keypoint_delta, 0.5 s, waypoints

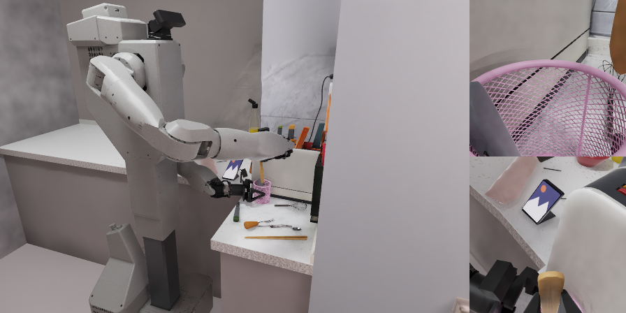R 118 461 1292, -32 43 85, 91 -13 40, 13. L 126 663 1341, 100 6 7, 7 0 -100, 82. Camera 717, 0 34 94, 100 0 0

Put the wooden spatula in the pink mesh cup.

R521511507527477521506486505 L500500500500500505501500495
